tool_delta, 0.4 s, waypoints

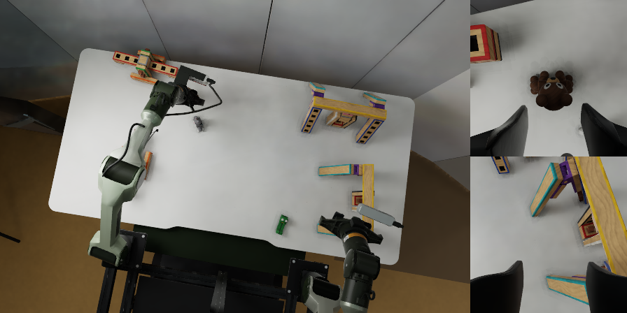R 308 1054 -50, 13 89 43, 95 1 -31, 49. L -165 1222 342, 9 97 24, 94 0 -34, 50. Camera 1295, 0 99 11, 100 0 0

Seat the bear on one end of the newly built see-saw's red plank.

R500500500500500500501 L501500531500500500501
